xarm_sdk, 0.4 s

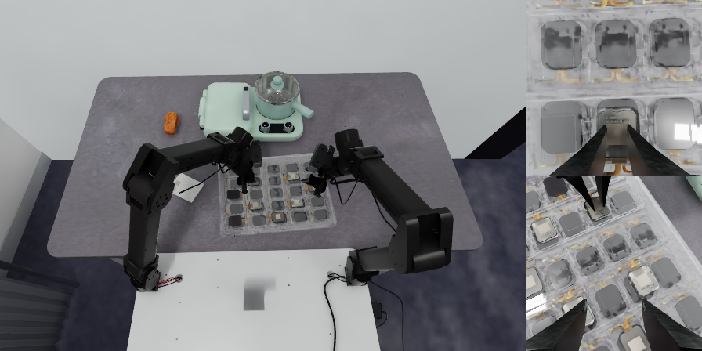R 283 -171 125, 24 56 -79, 92 -39 0, 43. L 326 -2 27, 2 -41 -91, -100 -5 0, 16. Camera -145 -11 916, 48 -3 -88, -3 -100 2
right.set_servo_cartesian([283.2, -171.1, 125.1, 179.9, -37.8, 67.0])
right.set_gripper_position(417)
left.set_servo_cartesian([326.4, -1.6, 26.8, 179.7, -24.5, -87.0])
left.set_gripper_position(155)

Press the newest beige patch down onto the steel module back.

right.set_servo_cartesian([283.2, -170.9, 124.9, 180.0, -37.9, 67.0])
right.set_gripper_position(418)
left.set_servo_cartesian([326.1, -1.4, 29.1, 179.8, -24.6, -87.0])
left.set_gripper_position(301)
